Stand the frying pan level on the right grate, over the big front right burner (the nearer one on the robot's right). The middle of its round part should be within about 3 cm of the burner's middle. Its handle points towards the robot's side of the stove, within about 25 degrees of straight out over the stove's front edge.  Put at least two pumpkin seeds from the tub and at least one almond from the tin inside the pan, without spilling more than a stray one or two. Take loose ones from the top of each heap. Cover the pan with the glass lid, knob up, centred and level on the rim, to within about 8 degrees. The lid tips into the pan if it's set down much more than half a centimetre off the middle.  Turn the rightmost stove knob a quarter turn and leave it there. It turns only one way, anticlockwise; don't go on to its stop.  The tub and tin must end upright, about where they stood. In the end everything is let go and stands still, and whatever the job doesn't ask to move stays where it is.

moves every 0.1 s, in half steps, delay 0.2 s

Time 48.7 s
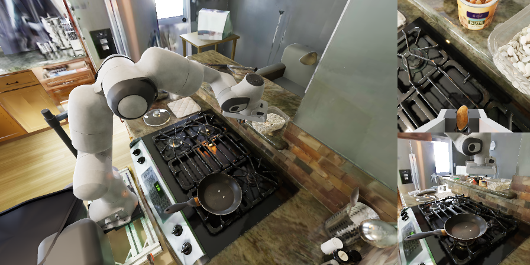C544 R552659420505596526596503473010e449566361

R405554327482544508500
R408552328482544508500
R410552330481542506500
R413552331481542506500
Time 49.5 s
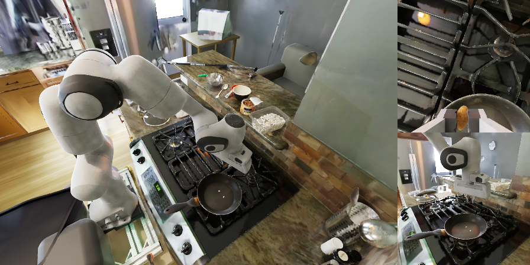C544 R530681370501600505576503435010e438560352

R458568425494518500500
R471578451496512499500
R482588466497506499500
R490594470
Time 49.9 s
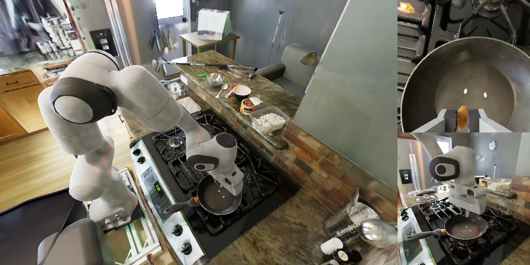C544 R523691356500600501569501428010e440560350

R496570476
R500542481
R504514486
R507498489
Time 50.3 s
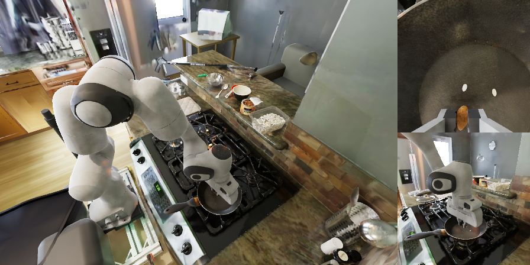C544 R520702354500600499568500427010e446563351

R510492491
R510492491
R508494491502502499529
R504496492502502499529
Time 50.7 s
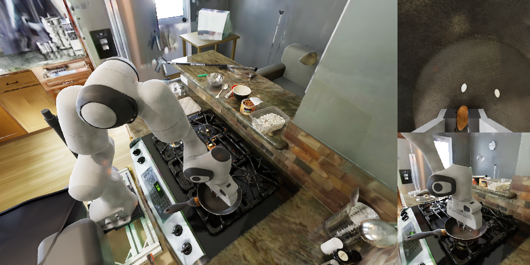C544 R521704353500600499568499427010e448564351

R501498497503502501517
R498498501
R497498503
R497498503
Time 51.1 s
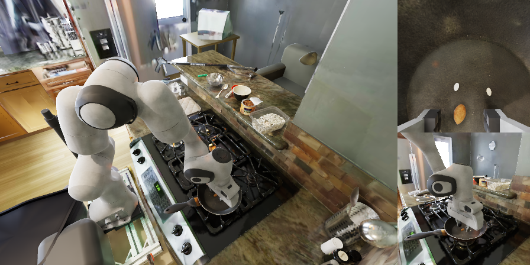C544 R522703352500600500568500426038e448564350

R497498503
R497498503
R497498503
R497498503
hold
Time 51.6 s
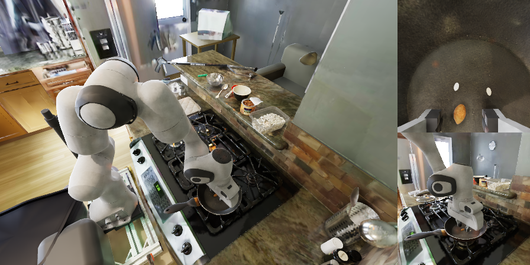C544 R521703352500600500567500426038e448564350

hold
hold
hold
hold
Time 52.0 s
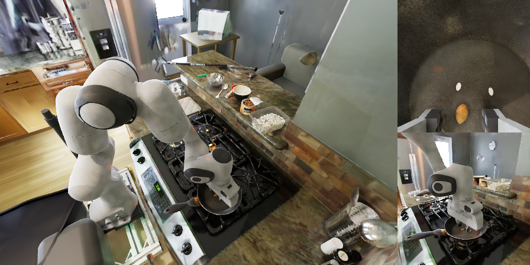C544 R521703352500600500567500426038e448564350

hold
R497462503
R494424508
R490392516
R485374524
R460400564497496497530
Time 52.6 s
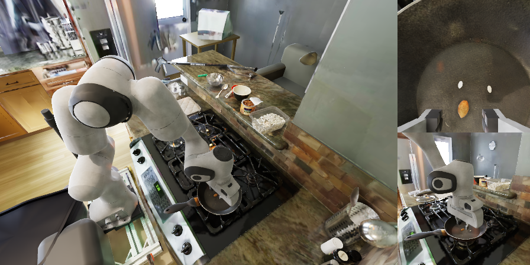C544 R521699353499600501568502426038e444562350

R436432599495496497530
R410468635495494497517
R395492655495494497500
R391502660495492497500
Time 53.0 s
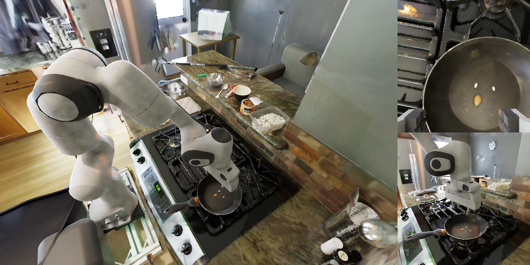C544 R518683363499600503569502428070e430557349

R395504659495494497500
R398502658496494495500
R402502657498496494500
R404502656499496496500
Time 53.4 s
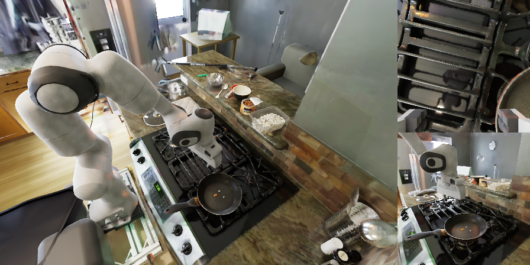C544 R500683392498600500574502433069e421556353

R404504656501496496500
R405508658
R406510662501498497500
R408518667501498497500
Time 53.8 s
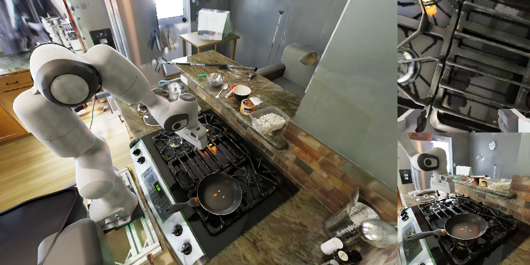C544 R486683412499600499577500436069e418556356

R408526669502496499500
R408532669500496500500
R408538669500494500500
R408542669
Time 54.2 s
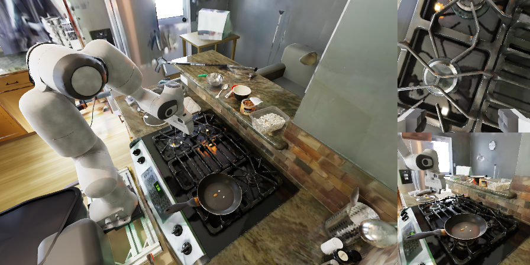C544 R468682439500600500579500439069e420557363

R404546669500496500500
R402548669498494501500
R400550670498494501500
R403550671498496501500
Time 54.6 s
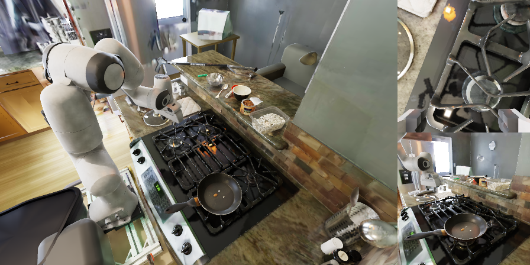C544 R452685462500600501582500443069e425561374

R403552671498496501500
R414554659
R425554649
R441556633
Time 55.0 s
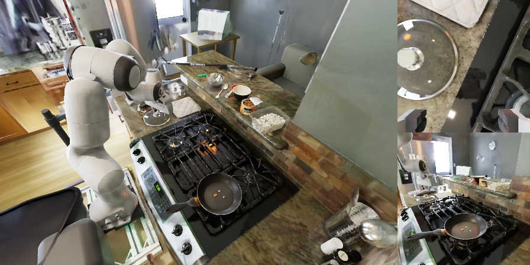C544 R435688485499600501585502447069e429569388

R450556624
R473548589498502494500
R492540558498502494500
R507532534500502494500
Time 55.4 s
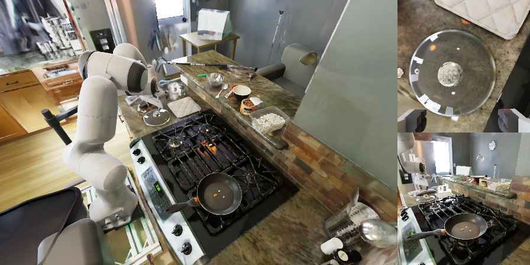C544 R425692499497600501585502447069e430577398

R513526519500504494500
R511522513499504492500
R508520510499502492500
R503518509
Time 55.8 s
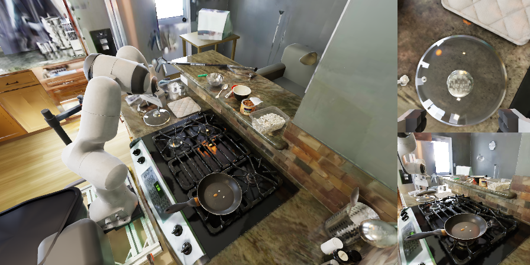C544 R424694504497600500585502447069e431581403

R500514506
R499508504
hold
hold
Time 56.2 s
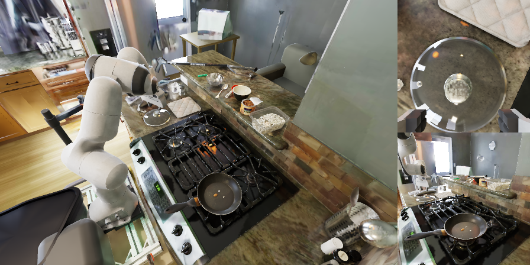C544 R425696505500600500585500447069e430582404

hold
hold
hold
hold
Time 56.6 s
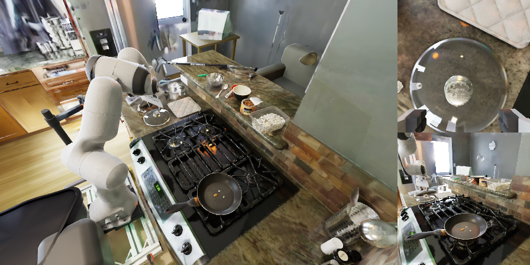C544 R425697505501600500585499447069e430583405

R497522505
R496546514
R493560517
R492568520
R494562519
R497552516
R499544515
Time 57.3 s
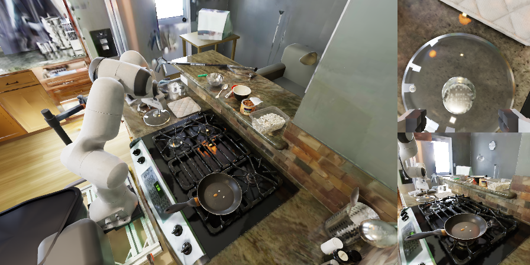C544 R424703506501600498585498447069e430587408

R500538513
R500526513
R499516511
R497508511
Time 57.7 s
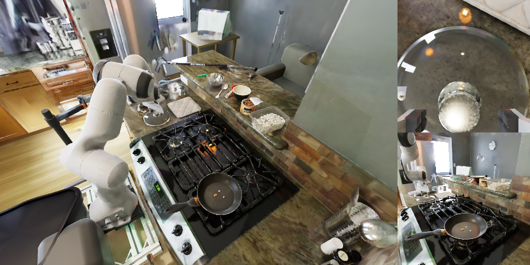C544 R424710506501600498585498447069e431590411

R497504511
R499504509
R498504507
R500506506
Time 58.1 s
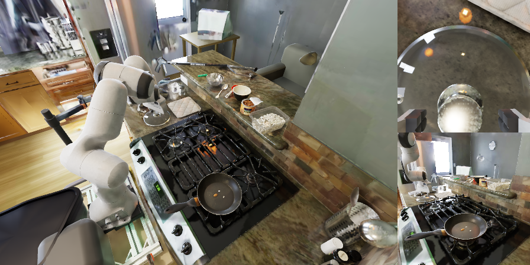C544 R424711507501600499585499447069e431591411

R499504504
R499504503
hold
hold
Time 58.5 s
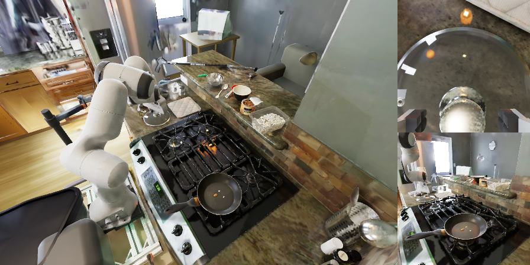C544 R424711508501600500585500447069e431592412

hold
hold
R502498499499502503460
R502498499499502503460
R501498497499500503460
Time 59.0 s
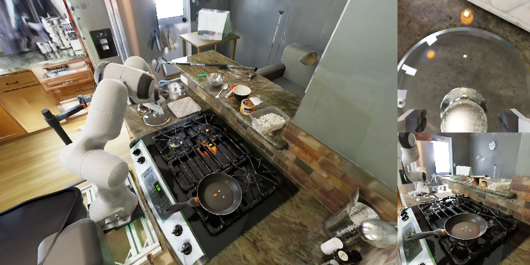C544 R424711508501600500585500447052e431592412

R499500498499500503461
R499500498499500503461
R499500498499500503461
R499464498
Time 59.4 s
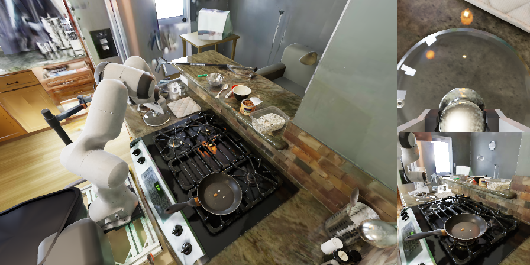C544 R424711508501600500584500446039e431592412

R499430498
R501396496
R500366494
R517360473
R532366451
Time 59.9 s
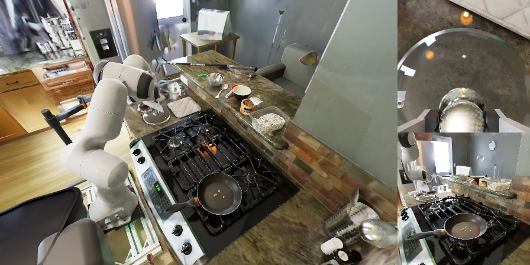C544 R424706509500600500584500445039e431590410

R558390414
R577408384498498501490
R588426357498506501490
R592436343498512501490
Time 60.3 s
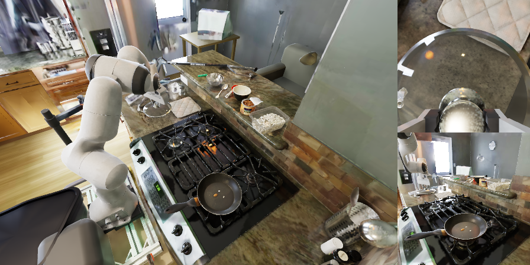C544 R430690506500600501583501445039e431581402

R590446331500522500490
R585454324502530499490
R585462318503538497490
R587466316503542497490
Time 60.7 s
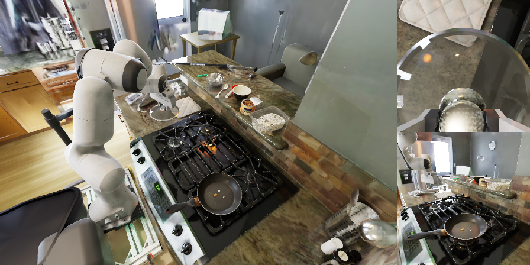C544 R446684488499600498578500437039e432570389

R588468315503544497490
R588468315505546496490
R587468317504546494490
R583468319504546494490
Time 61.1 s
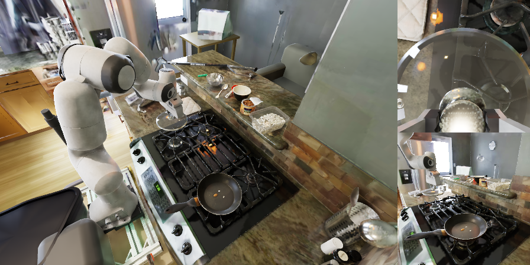C544 R461682464498600498562499421039e428562376

R580470322504546494490
R578472322505548496490
R577476325505548496490
R575478326505548496490
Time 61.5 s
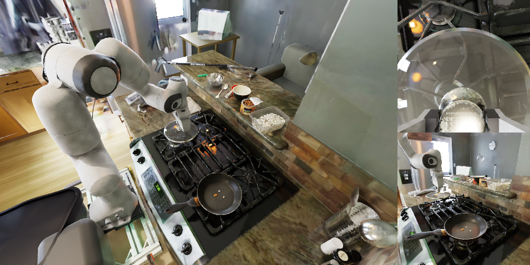C544 R477681439498600497540498408039e424558365

R574480328505546496490
R573482331505546496490
R571484333505546496490
R571484333504546494490
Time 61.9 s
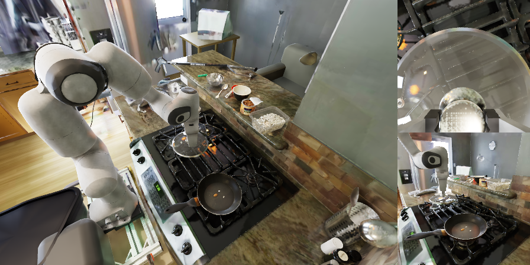C544 R493680411498600497511498401039e421556356

R572486335504546494490
R572486335504546494490
R571488338503544495490
R574488341501542496490
